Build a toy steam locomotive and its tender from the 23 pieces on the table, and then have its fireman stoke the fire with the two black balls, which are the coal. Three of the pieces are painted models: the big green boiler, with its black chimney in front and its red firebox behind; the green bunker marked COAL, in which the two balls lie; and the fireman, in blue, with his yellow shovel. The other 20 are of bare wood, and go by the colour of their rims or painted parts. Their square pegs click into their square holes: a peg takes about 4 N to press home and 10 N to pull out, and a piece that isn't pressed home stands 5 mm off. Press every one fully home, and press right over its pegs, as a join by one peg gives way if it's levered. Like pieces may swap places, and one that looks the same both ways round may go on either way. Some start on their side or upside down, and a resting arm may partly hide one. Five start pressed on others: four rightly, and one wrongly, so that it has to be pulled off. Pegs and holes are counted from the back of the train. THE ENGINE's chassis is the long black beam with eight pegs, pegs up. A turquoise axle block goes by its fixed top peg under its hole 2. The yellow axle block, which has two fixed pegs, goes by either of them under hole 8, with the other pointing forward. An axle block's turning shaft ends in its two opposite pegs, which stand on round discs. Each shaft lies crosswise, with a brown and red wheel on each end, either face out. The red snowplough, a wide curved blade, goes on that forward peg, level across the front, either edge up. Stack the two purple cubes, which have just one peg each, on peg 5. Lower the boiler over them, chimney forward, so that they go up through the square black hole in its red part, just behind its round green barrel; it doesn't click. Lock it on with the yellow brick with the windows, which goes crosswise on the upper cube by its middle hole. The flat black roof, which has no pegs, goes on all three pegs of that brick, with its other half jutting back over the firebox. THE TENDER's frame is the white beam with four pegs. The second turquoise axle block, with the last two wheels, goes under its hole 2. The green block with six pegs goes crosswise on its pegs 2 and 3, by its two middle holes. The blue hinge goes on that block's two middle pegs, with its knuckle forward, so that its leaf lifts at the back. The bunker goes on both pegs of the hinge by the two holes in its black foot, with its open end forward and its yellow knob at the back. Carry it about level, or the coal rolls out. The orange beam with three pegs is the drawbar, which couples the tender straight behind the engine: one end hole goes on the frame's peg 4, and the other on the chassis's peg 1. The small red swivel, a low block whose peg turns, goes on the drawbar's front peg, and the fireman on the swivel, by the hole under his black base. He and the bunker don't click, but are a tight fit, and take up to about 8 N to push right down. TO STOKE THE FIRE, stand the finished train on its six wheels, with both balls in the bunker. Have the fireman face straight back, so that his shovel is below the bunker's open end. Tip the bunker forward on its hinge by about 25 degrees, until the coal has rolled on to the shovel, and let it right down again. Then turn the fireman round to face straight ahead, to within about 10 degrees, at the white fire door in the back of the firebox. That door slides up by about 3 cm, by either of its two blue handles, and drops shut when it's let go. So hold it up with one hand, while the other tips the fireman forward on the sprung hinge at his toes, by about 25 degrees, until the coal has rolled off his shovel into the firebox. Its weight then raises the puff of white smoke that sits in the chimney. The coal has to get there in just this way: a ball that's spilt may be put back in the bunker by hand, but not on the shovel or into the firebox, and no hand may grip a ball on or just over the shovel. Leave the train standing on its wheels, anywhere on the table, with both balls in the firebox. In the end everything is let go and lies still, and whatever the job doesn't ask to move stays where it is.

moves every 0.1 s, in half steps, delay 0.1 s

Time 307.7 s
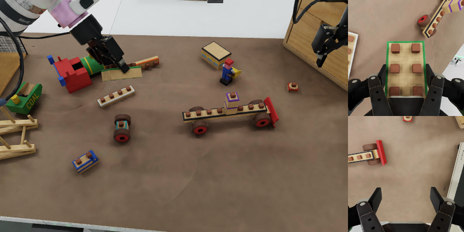C552 R592615374500600499600500496080e586538254 L459633394552581472561442446064e408546298

R494502503
hold
hold
hold
hold
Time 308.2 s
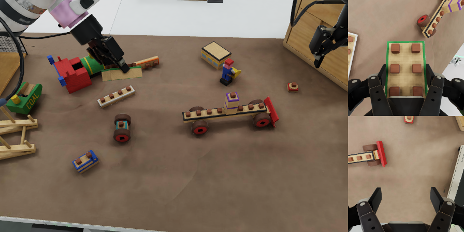C552 R592616375501600499600499497080e587538255 L459633394552580472561442446064e408546298

hold
hold
hold
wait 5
L492502505506514497490
L487504511514526495490
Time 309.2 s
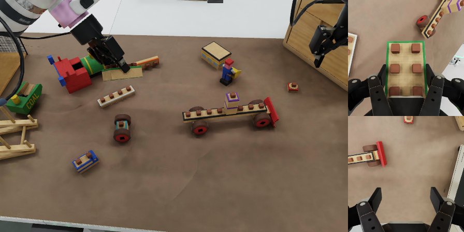C552 R592616375501600500600499497080e586538254 L459633394553580472560442445064e408546298

L479508516517538492490
L476512520519544492490
L472514521520548494490
L472516523522550494490
L474516522522550494490
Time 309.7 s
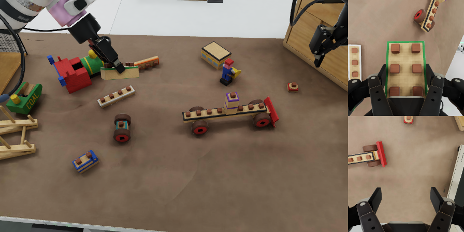C552 R592615375501600500600499497080e586538254 L456634396552580470542445428064e407548302

L474516522520552494490
L474518521520552494490
L474518521520552494490
L476520520520550494490
L476520520520550494490
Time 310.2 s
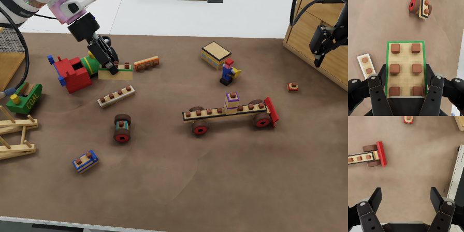C552 R592615375501600500600499497080e586538254 L453636399548580466514454412064e407551308

L476520520517552492490
L476520518517552492490
L476522518517552490490
L478524518517552490490
L478526518515552491490
